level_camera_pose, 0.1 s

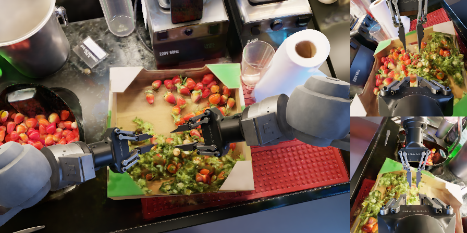R -3 622 185, -74 67 7, -23 -34 91, 28. L -54 665 195, 67 63 39, 14 40 -90, 15. Camera 755, -1 94 35, 100 1 0
R499655296426567507477466591028 L487666299567563539514540410015

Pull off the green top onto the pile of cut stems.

R497657296427568507477466591028 L487666297570559540523534409012
